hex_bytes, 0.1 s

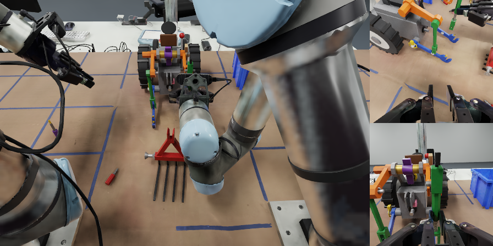R 19 400 567, -4 25 97, 100 1 4, 13. L -274 350 527, 56 79 24, 42 -3 -90, 24. Camera 562, 1 70 71, 100 -1 0

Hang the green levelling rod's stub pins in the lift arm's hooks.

7FE8068028047F2801FF1800800800800800800B9B
